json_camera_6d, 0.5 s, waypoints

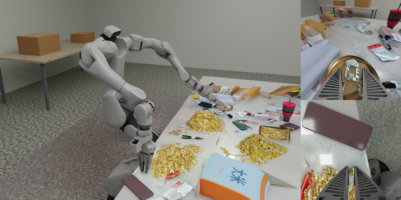R -29 360 1448, 0 94 34, -84 -19 51, 16. L 587 41 2286, 79 53 29, 12 34 -93, 59. Base. Camera 849, 0 -94 -34
{"right": {"position": [-0.029, 0.360, 1.448], "rotation": [-0.545, 0.289, -0.787, -0.839, -0.186, 0.512], "gripper": 0.016}, "left": {"position": [0.587, 0.041, 2.286], "rotation": [0.596, -0.776, -0.203, 0.118, 0.336, -0.935], "gripper": 0.059}, "base": [0.000, 0.000, 0.000]}

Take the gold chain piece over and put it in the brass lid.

{"right": {"position": [-0.027, 0.358, 1.447], "rotation": [-0.541, 0.288, -0.790, -0.841, -0.186, 0.508], "gripper": 0.030}, "left": {"position": [0.587, 0.041, 2.285], "rotation": [0.596, -0.777, -0.203, 0.119, 0.335, -0.935], "gripper": 0.060}, "base": [0.000, 0.000, 0.000]}
